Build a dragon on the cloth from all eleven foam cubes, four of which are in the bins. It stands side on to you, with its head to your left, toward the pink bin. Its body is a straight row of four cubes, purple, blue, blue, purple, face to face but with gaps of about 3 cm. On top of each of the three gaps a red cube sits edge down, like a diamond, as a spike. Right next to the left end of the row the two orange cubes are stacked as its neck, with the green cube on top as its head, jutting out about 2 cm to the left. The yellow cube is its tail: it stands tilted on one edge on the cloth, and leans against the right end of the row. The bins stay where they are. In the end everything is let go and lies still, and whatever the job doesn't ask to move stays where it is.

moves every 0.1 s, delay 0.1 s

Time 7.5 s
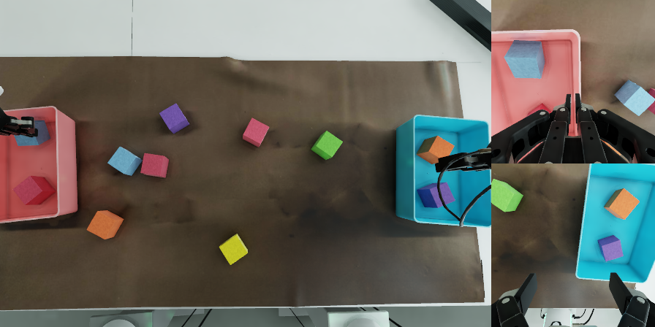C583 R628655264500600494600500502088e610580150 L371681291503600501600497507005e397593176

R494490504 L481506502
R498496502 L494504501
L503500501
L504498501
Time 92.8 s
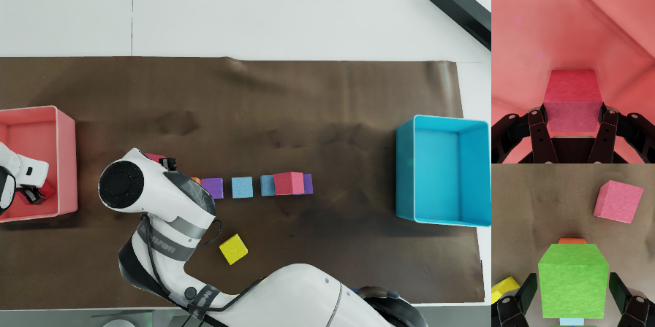C583 R462687255501600500493500600087e558618183 L348716254474594478565500424061e395590171

hold
R499496500 L499493500
R499494500 L499486500
R500486500 L499467500
R500480500 L500450500
R503473496499501500500 L508432499
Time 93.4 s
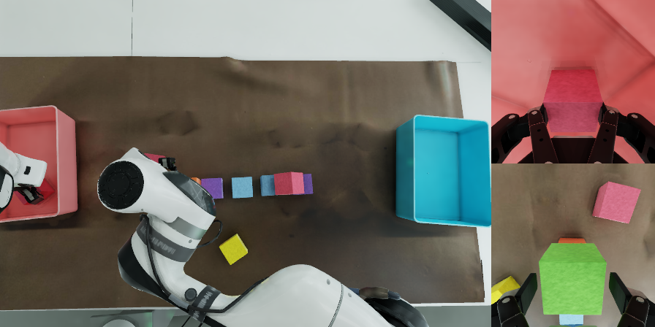C583 R462685255500600501494499600087e559618182 L347713254473594477566501425061e395590170

R505469492499502500500 L517421499
R511471485498504502500 L540423498501503497490
R515474477498506503500 L559429498502504495490
R524483466497510506500 L578443498503506492490
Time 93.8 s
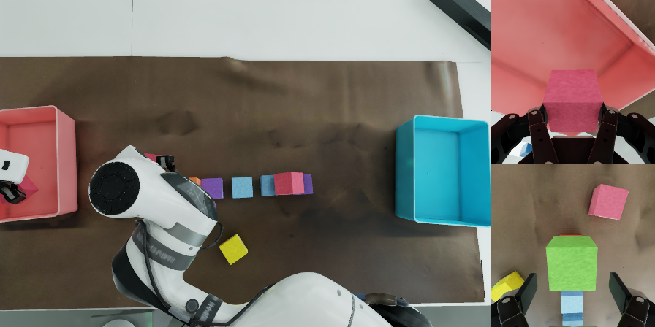C583 R463677254499600503496497600087e561614180 L351692255471593478566503425061e398586162

R531491459497513508500 L589453497503507490490
R539500453498517511500 L593463497504507489490
R545506449499521512500 L595470496505508488490
R548511448501524513500 L596475494505508487490
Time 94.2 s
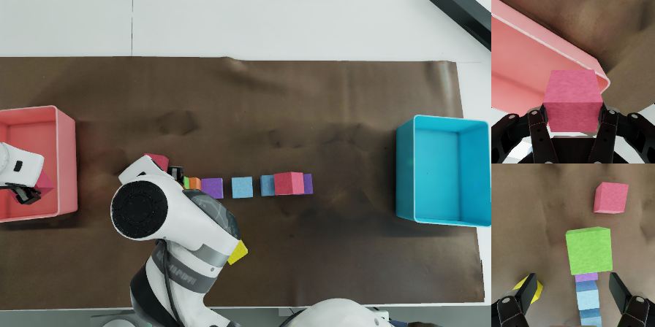C583 R468673247490599502510499600087e571600173 L375677257474595485559503420061e403582152

R549514448502526514500 L596478492505509486490
R547516450503527514500 L596479492505510485490
R545516452505527515500 L596479492506511484490
R542517455506528514500 L596480493506512484490
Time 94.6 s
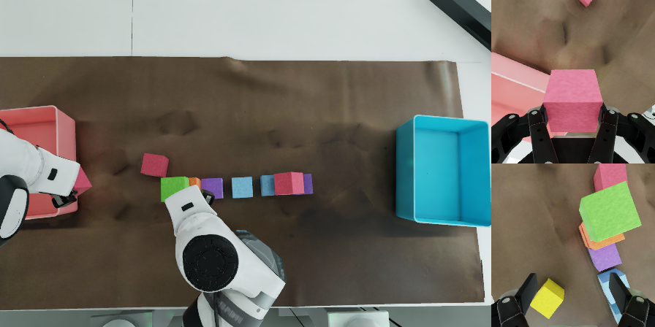C583 R478676235478597509535499594087e585586158 L402670258484598493551502414061e407581145

R540517457507528514500 L596481494507513483490
R539519459508527514500 L597484496507514482490
R537521462509526514500 L596485497506515482490
R535525466510525512500 L596488497506516481490
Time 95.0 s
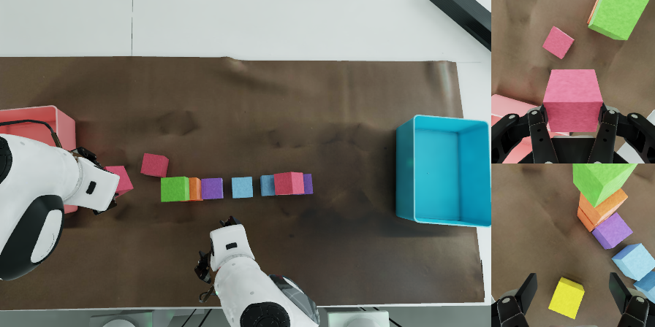C583 R488683223469592523560500580087e593580142 L431665257497600500542502409061e408581141

R534527470510523510500 L596489498505516481490
R529530476509520508500 L597491499505516481490
R524531482509517506500 L598493500504515482490
R518529490507513504500 L599499503503515483490
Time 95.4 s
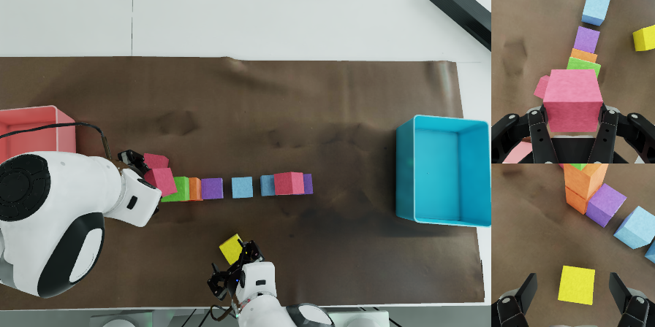C583 R496693212467586539576500564087e595579132 L458662256513599506529502404061e410581140

R513527496506509503500 L600503505502514483490
R507520502505506502500 L601511507501514483490
R503514505504504502500 L600518508500513484490
R500507506504502502500 L595531509499512485490
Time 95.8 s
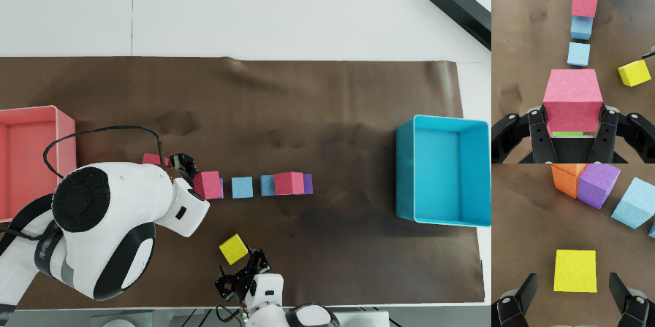C583 R501703209469584544582500557087e588581127 L485664255526596508518503402061e413582145

R498502506504501502500 L591540509499511487490
R496497506504500502500 L576551508499509488490
R495494506504500501500 L564558507499507489490
R494492506504500502500 L544553506498505491490
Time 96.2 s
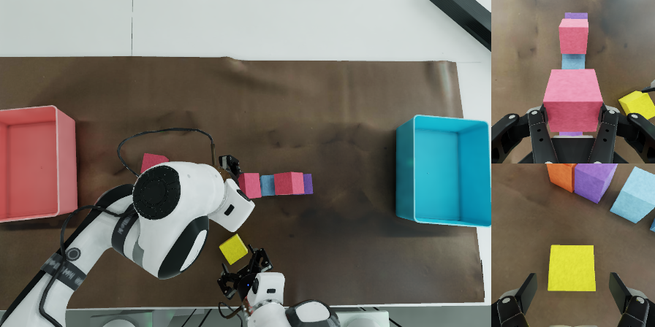C583 R502707209470584545583500556087e584582126 L508677256535594506509503400061e419585157

R493491506504500502500 L530546506498504493490
R493491506504500502500 L519532505499503494490
R494491506504500502500 L515521503499502494490
R495491506503500501500 L513509501499502495490
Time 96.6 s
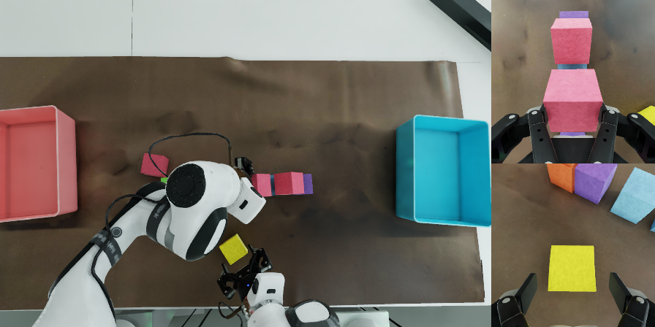C583 R501707209469584545583500556087e583582126 L515693257537593504506501400061e423590166

R496493505 L511501500499502495490
R496495503 L510497500500501495490
R495496502 L510496500500501495490
R496497501 L510496500500501495490
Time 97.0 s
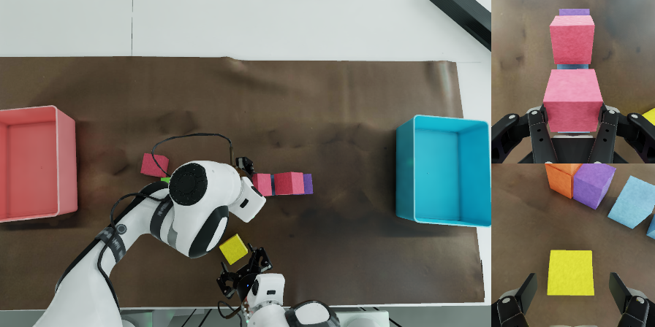C583 R501705210469582548583499556087e582583123 L515695258538593504506501400061e424590168

R497499500 L509497499499501495490
L507497499499501496490
L504499500
L502499502
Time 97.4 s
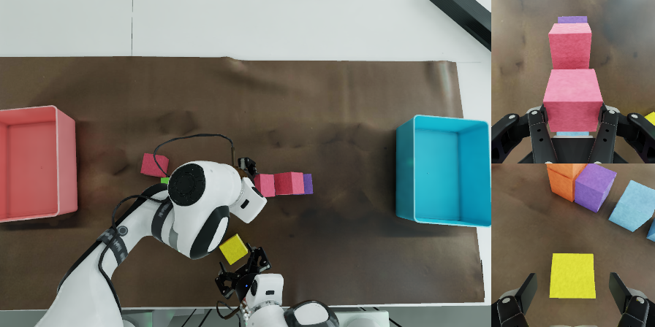C583 R500704210468582548583499556087e582583123 L518694257541591503505501400061e424590168

L501500502
L500501502
hold
hold
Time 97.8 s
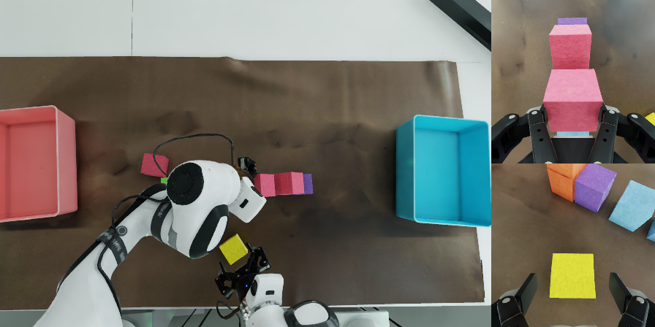C583 R500704210468582548583499556087e582583123 L518694257542591503505501400061e424591168

hold
hold
hold
hold
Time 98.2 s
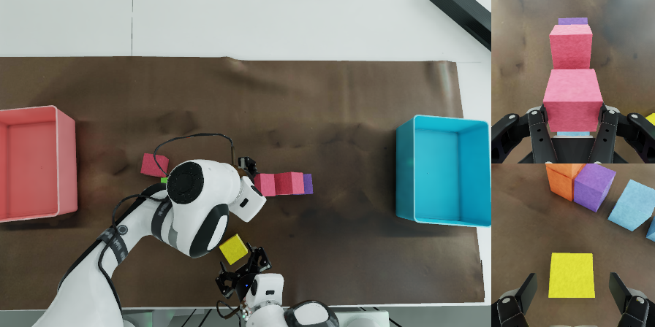C583 R500704210469582548583499556087e582583123 L518694258542591503505501400061e424591168

hold
hold
hold
hold
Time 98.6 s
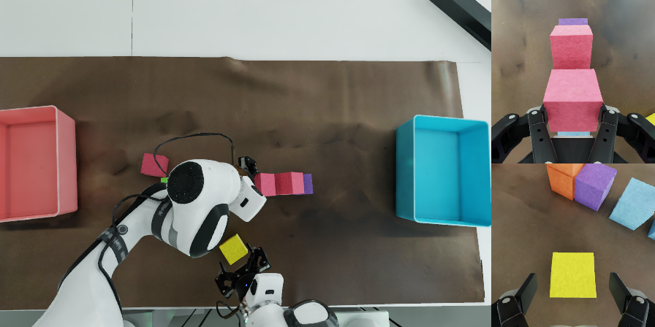C583 R500705210469582547583500556087e582583124 L518694258542591503505501400061e424591169

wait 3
R501503501 L500502500
R501507501 L500505500
R501517501 L499511500
R501526501 L499517500
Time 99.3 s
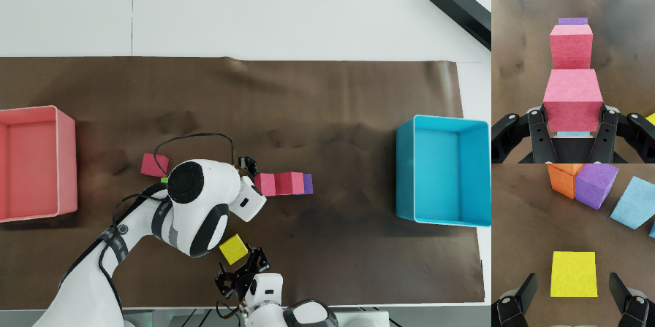C583 R500706210469583547583500556087e582583125 L518695258542591502505500400061e424591169

R500529503 L499520500
R502529506 L499521500
R503523508504502501500 L498517499
R504518508505502500500 L498513498
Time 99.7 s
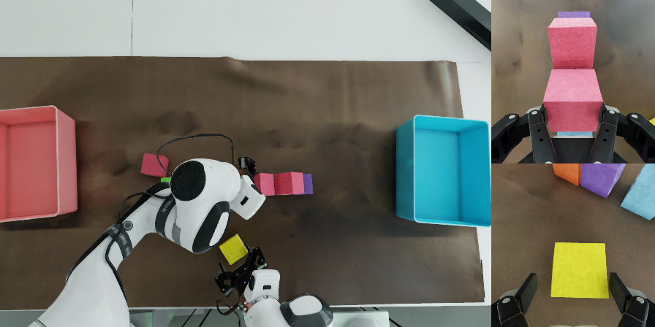C583 R499713208468584544582502557087e576585127 L518700258542591502505500400061e425592171

R503512508505502500500 L498507498
R503507508505502500500 L498503497
R503505508504502500500 L498501497
R502503508504502501500 L498500497
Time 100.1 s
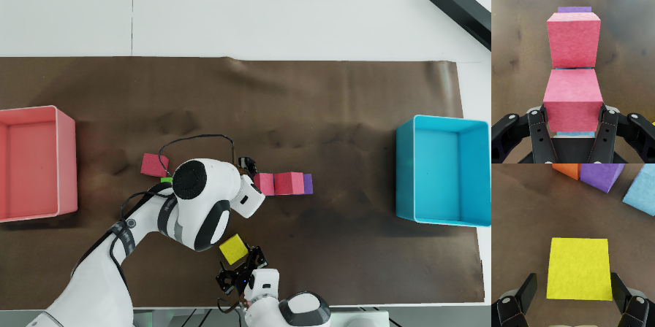C583 R500716208468584545582501557087e571587126 L518702259542591502505500400061e425593173

R502503508503502501500 L498500497
R502503508503502501500 L498500497
R503504507503502500500 L498500497
R503503506503501499500 L497500496
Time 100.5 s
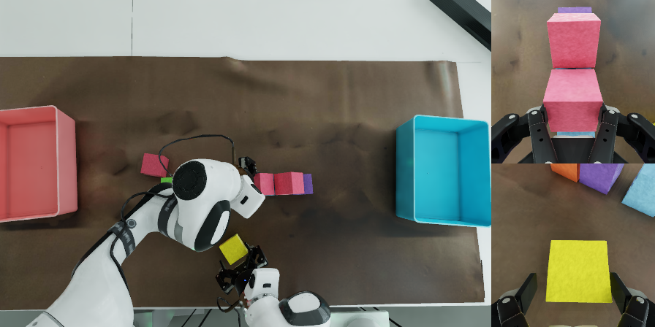C583 R499716209467583545583502556087e570588125 L518702259542591502505500400061e425593173

R503503504 L497499497
R502501502 L497499497
L498499497
L498498498
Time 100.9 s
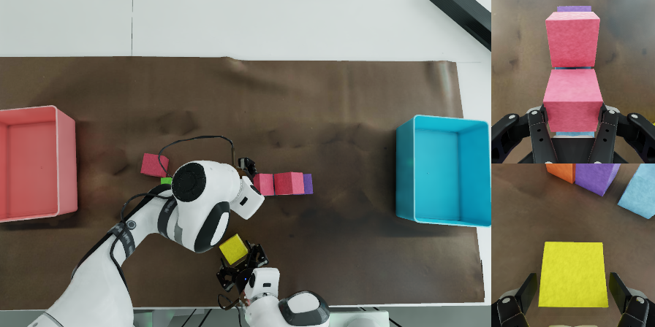C583 R500717210469582548583499556087e567590123 L518703258542591503505500400061e425593172

L499498499
R500499498 L500498500
R500499498
R500499498
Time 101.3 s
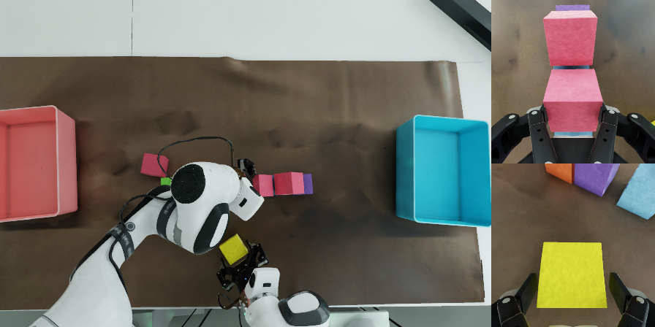C583 R500717211469582548583499556087e566590122 L517702258542591503505501400061e425593172

R500499498
R500499498
R500499498
R500499498499500501460 L500500500500500500526
R500499498499500501460 L500500501500500500526
R500499498499500501460 L500500501500500500526
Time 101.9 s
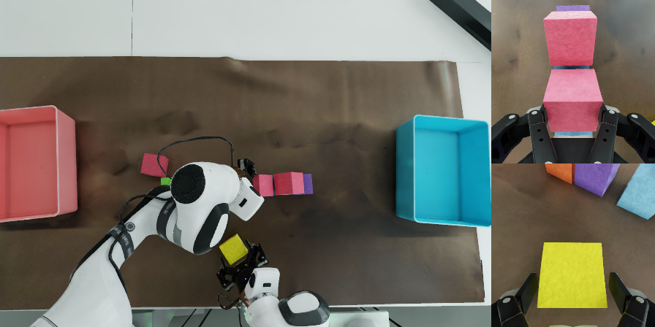C583 R500717211469582548583499556079e567590122 L517702258542591503505501400063e425593172

R501500498499500500460 L500500500500500500522
R501500498499500500460 L500500500500500500508
R501500498500500499460 L500499500
R502501499500500499460
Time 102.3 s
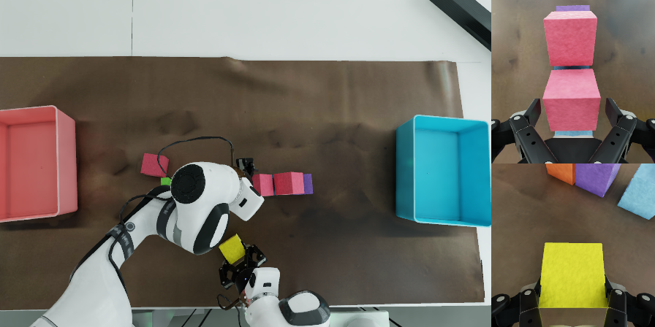C583 R500717210468582548583500556061e567590123 L517702258542591503505501400087e425593171

R502501499
R502495500 L500494500
R502488501 L500488500
R503468502 L495473501
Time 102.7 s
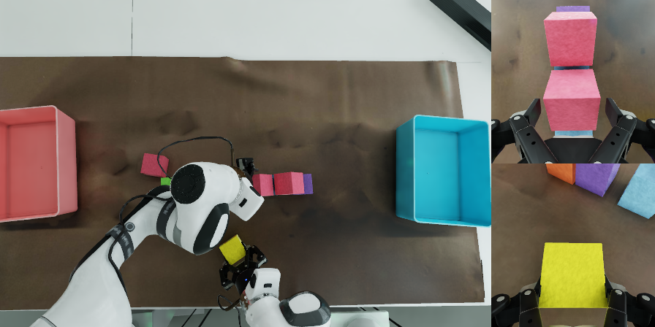C583 R500716210468582548583500555061e569589123 L517702258542591503505501400087e425592171

R506453503499498499490 L490459502
R519441509495494497490 L470449505499501501500
R533438514491490495490e608469530 L451444509498502502500
R552444525486483490490e612476534 L431451513498504503500
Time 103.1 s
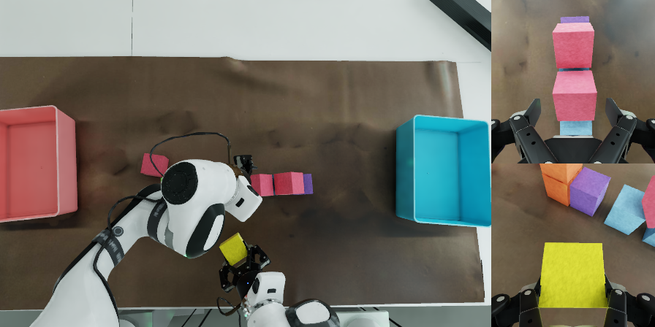C583 R501702213468580550584499555061e581584122 L514691259542591504505502400087e422590167

R568445536482477487490e611484531 L420458515499505503500
R583448544478470482490e603490530 L416469515499507503500
R595450549474463478490e591494530 L415477514499507504500
R604453552470456474490e575496535 L415484513498508504500
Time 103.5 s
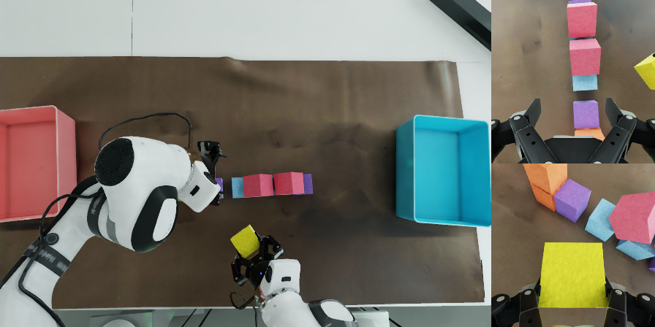C583 R511693221472585545580494560061e597579127 L491678264540592502500502400087e416585159

R609454554467450472490e556499540 L415487513498508504500
R611457555466446470490e535500544 L415492514499508504500
R611461556467445469490e513502549 L414495516499508504500
R609471559471446469490e494504552 L418506516499507504500
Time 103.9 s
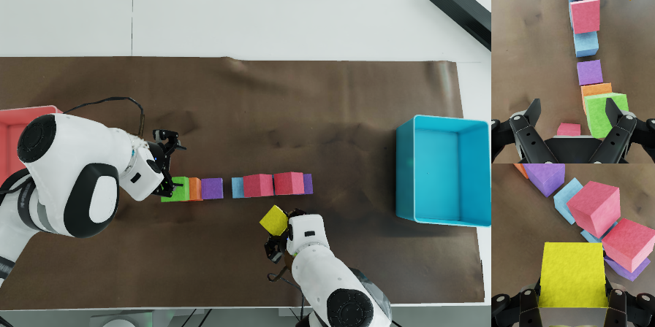C583 R533687233486596524561490579061e608578133 L466674269538593499492502400087e411584156

R605481564476449469490e477506556 L421516515499506504500
R592501566483456471490e465508557 L436533513498505505500
R577519566491464472490 L449548510498504505500
R554539555497474477490 L468563507497503505500
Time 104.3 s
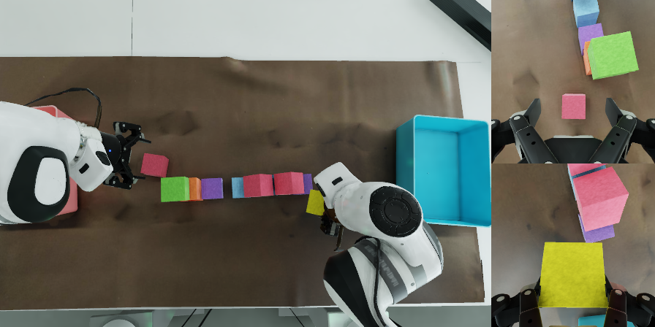C583 R564684247507600499517500598061e608579144 L444677273537593498487503401087e408584158

R538551543499480481490 L481573506498502504500
R524549533501486487490 L489569506499502504500
R516542527503490491490 L493561505499501503500
R510527522504494495490 L496544504
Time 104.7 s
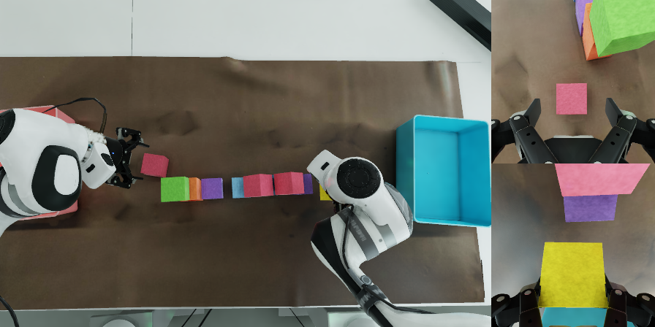C583 R575702255525597497498503600061e597583157 L439695273535593496485501401087e407587165

R506515518504496498490 L498530504
R505501515504497499490 L499517504
R504493514504497500490 L500509503
R504488513504498500490 L500506503
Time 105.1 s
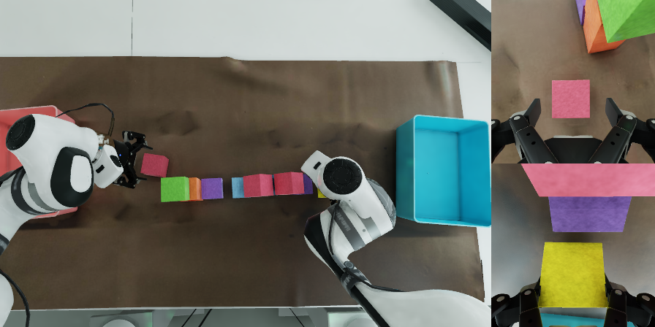C583 R576711257528596497496504600061e593585162 L438704273534594495485500401087e407589169

R503488513504498500490 L500505503
R503488513504498500490 L500505503
R503488512504498500490 L500505503
R502488511504498500490 L500506502
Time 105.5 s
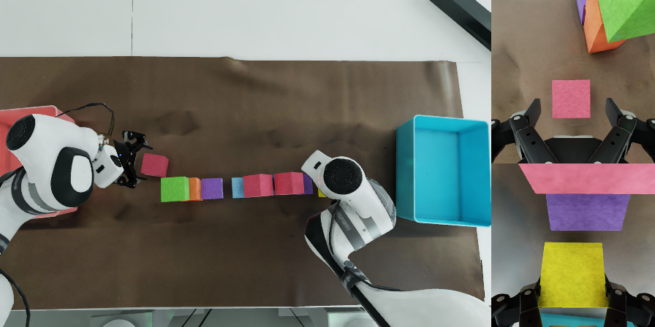C583 R577711258528596499495503600061e593585162 L438704274534594495485501401087e407589169

R501489507 L500505502
R499492503 L500504502
R498495499 L499503501
R498499498
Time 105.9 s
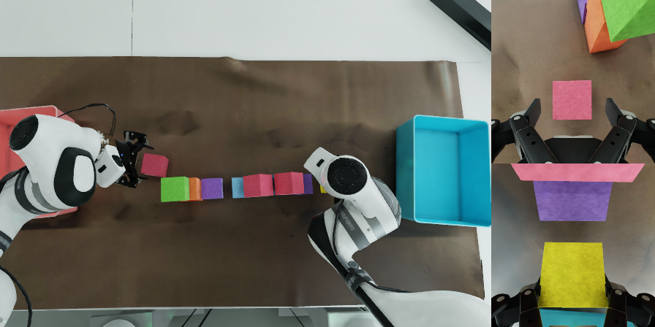C583 R578708261528596502494500600061e594585162 L438705274534594495485501401087e407589170

R499501497
R501502497 L499498501
R501503497 L499498501
R502503497 L499498501
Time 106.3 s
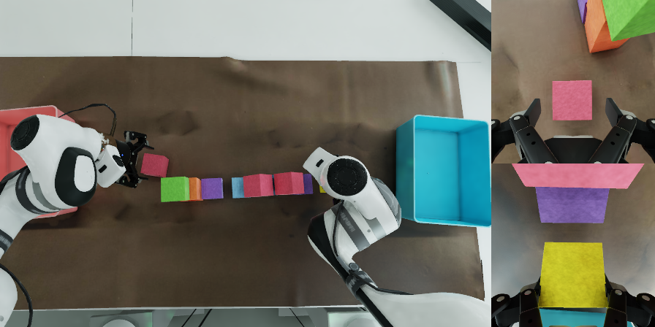C583 R577707261528596502493499600061e594585161 L438705274534594495485501401087e407589170

R501502497 L499499501
R501502498
hold
hold
hold
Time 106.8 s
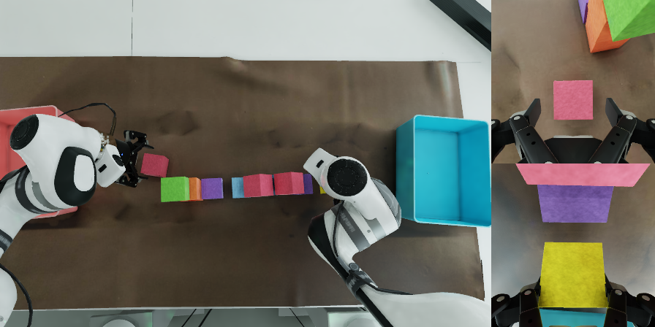C583 R577708260528596502493500600061e594585161 L438705274534594496485501401087e407589170

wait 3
R499502500 L500503499
R497504500 L500507499
R493509500 L500517499
R488514500 L500527500
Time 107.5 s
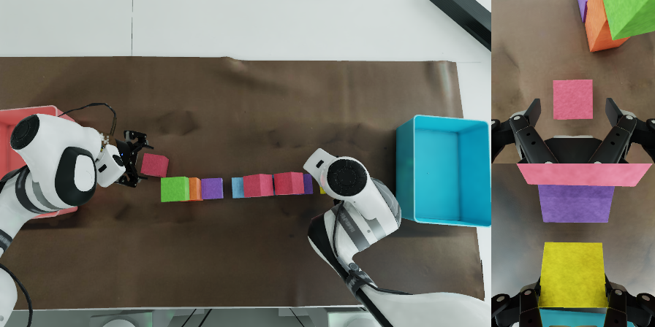C583 R577708260528596502493500600061e594585162 L438706274534594495485501401087e407589171

R486517500 L500532500
R484519502 L500534500
R486517504 L500527499
R488514505 L501519499
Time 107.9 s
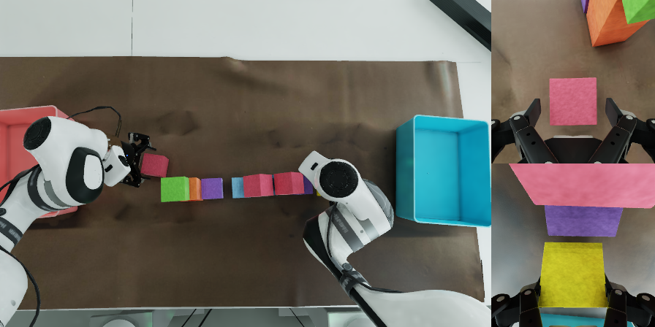C583 R575711259529596501492501600061e593585163 L438714274533594494485499401087e407591174

R490510506 L501510499
R491506506 L502503499
R492504506 L502501499
R492503506 L502500498
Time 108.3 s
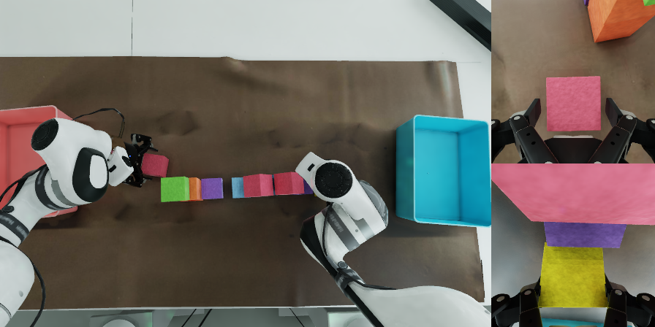C583 R574713258529596501492502600061e592586164 L438717274533594494484499401087e407593177

R492503506 L501500498
R492503506 L501500498
R493503505 L501500498
R495503505 L502500497
R497502504 L502499497
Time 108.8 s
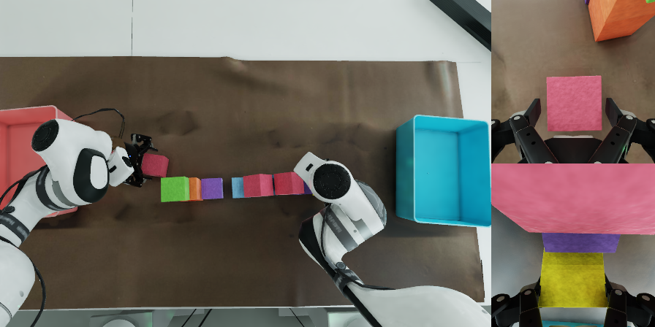C583 R573714259529596502493500600061e591586164 L437718275532594495484500401087e407593177

R499501503 L502498498
R500500502 L501497499
L500496499
L500497499
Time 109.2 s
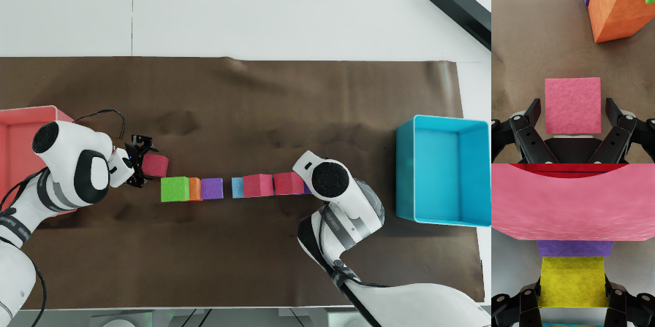C583 R572714260528596502494500600061e590587165 L438718274534594495485500401087e407593176

L500498499
hold
hold
hold
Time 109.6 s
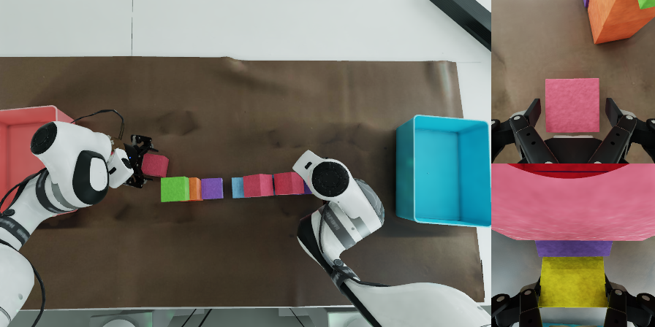C583 R572714260528596502494500600061e590587165 L438717274534594495485501401087e407592176

hold
R501500499499500500526 L500500500500500500460
R501500499499500500526 L500500500500500500460
R501499499499500500526 L500500500500500500460
R501499499499499500521 L500500500500500500460
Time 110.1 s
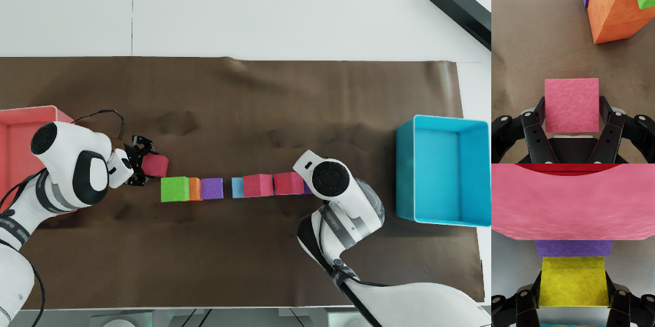C583 R572714260528596502494500600073e590587165 L438717274534594495485501401066e407592176

R501499500499499500508 L500500500500500500460
L500500500500500500460
L500500500500500500460
hold
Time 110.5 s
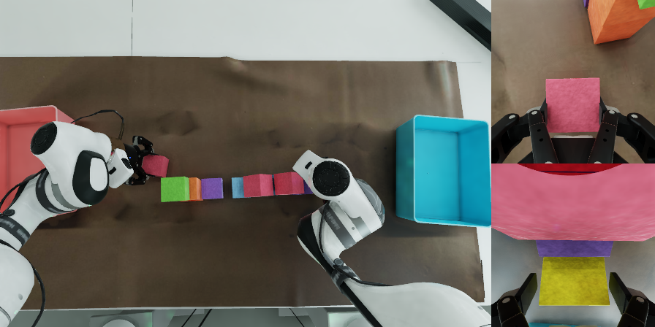C583 R572714260528596502493500600087e590587165 L438717274534594495485501401061e407592176

R501496500 L500494500
R500494500 L500488500
R500485500 L500469500
R500477499 L500452499
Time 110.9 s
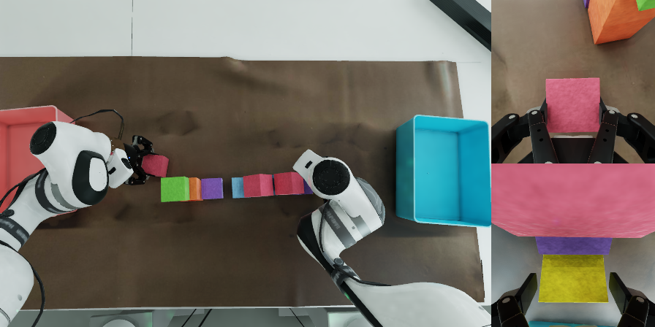C583 R572713260528596501493501600087e590587165 L438716274534594496485501401061e407592175

R501470497 L499430499
R502465495 L498415499
R507466489501500503500 L495407499
R512469485501500505500 L493405499498499503490
